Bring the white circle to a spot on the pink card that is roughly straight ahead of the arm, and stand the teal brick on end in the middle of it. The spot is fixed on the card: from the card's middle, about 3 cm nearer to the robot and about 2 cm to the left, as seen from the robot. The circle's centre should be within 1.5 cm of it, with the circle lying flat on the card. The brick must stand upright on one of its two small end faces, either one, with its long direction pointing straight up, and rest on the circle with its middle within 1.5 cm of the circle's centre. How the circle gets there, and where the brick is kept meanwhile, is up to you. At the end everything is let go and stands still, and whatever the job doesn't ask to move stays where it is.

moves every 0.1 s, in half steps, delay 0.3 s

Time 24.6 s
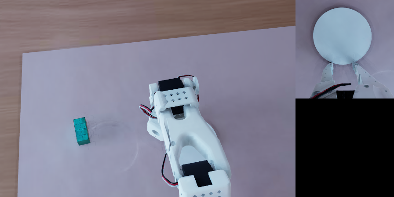C566 R508661309499600500444500417032

R469484519500488500500
R467458518506474501500
R468428513515462503500
R470444513526442506504
R467472509534422505500
R466488502531420501505
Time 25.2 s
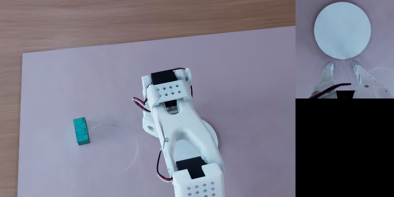C566 R505656310500600497457497410032

R466486502534422498500
R466488502536422496500
R466488502536422494500
R466486502539424491505
R466486502541424489505
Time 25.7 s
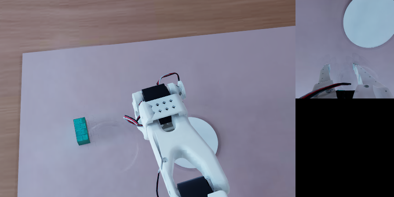C566 R498654310492598520529522407037

R466484502540424487505
R464484504542426484500
R464484502546428484500
R463484500547430481500
R464484502547434479500
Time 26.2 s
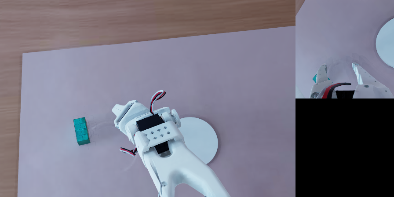C566 R491654309482590540584535460043

R466484502547436479500
R476486503528464490500
R486486503511492502500
R489484505507498505500
R489484505507498505500
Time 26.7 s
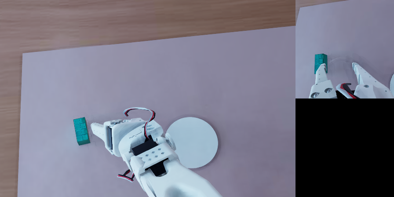C566 R485654309471579554596522518044

R487482507507496505500
R487482507507496505500
R493490504
R495492503
R495494503
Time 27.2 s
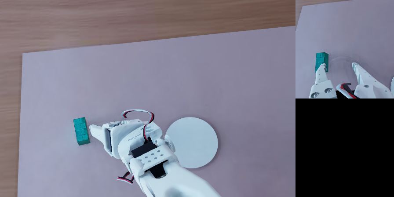C566 R485654308470578555595522520044

R497496503
hold
hold
hold
R476498495500490500500
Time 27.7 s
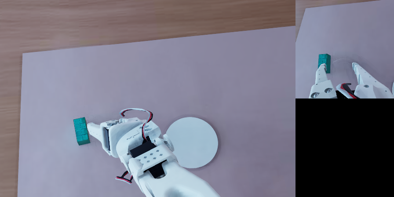C566 R484653309469577556595522521044

R454500488500482500500
R457522491500484500500
R467542497498488498500
R478544501498492498500
R485540505
R495524503498498498460
R500508498498498498460
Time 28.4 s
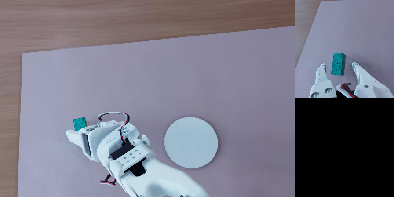C566 R474657308462576553591523533044

R502504498500500498469
R502506498498500498482
R503506497498500498482
R503506497498500498482
R502504498
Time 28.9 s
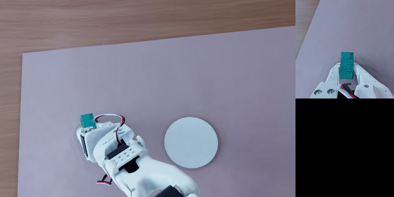C566 R473660309461575553591523534018

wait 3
R507480496489520515490
R515460493479542527490
R531458493474562541490
R544468494468576550490
R552480494469580552490
R552484496471580554490
R552488496472580556490
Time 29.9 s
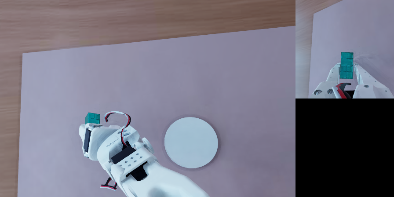C566 R478652307462575555585552488018

R551486497476580557490
R551490497478580558490
R553492498480580558490
R554498496480580558490
R554500496485580559490
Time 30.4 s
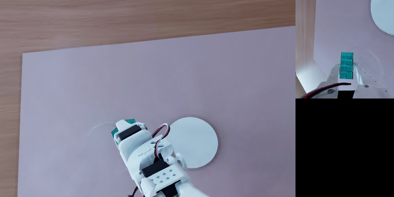C566 R491649306469573562516568428018

R556504496486580558490
R556508496489582560490
R559512497493582561490
R558514495495582561490
R550512495497570552490
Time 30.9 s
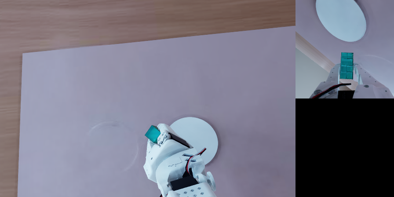C566 R504650305480570569436544437018

R544512496500560545490
R526508496499534525490
R507504496497508507490
hold
hold
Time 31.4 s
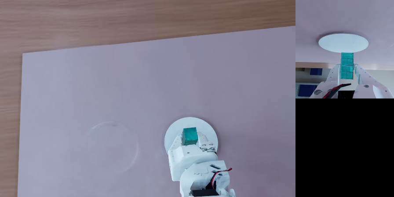C566 R517653304495565576400502492018

R505510503500504502490
R507520505
R507514503
R504502501
R501498504
R501498504
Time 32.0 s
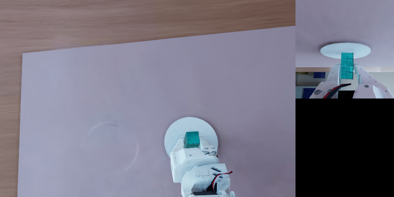C566 R518656304496567574400500495018

hold
hold
hold
hold
hold
hold
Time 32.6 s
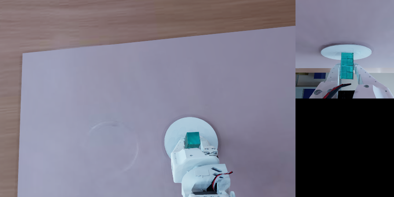C566 R518656304496567574400500495018

R500498500502500500526
R502500500500500500526
R500500498500500500522
R500500498500500500506
hold
hold
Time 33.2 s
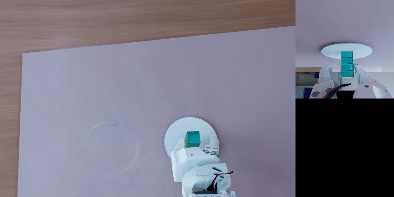C566 R519656304497566575400500496040

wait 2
R494492491500498500500
R490480482500494500500
R499466461494498499500
R505450450494502499500
R527452449482516500500
R546458449469528499500
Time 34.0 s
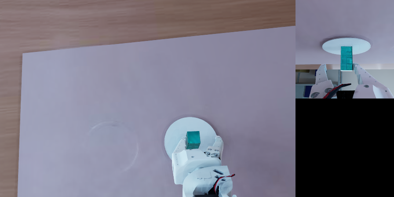C566 R518651300496567574400500495043

R544462466476528501500
R533476474480524502500
R515490486490512500500
R503496497
hold
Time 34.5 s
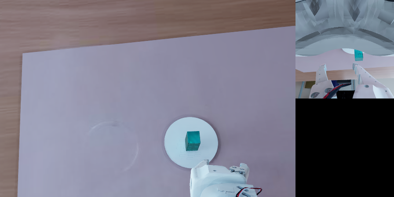C566 R527642288508582557401500515043

hold
hold
hold
hold
hold
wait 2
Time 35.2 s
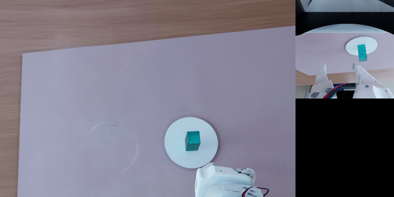C566 R527642288509582556401500516043

hold
hold
hold
hold
hold
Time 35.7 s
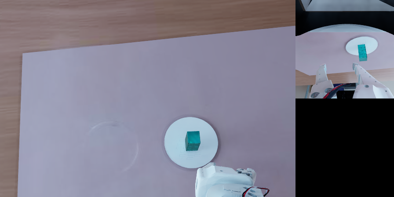C566 R527642288509582556401500516043

done
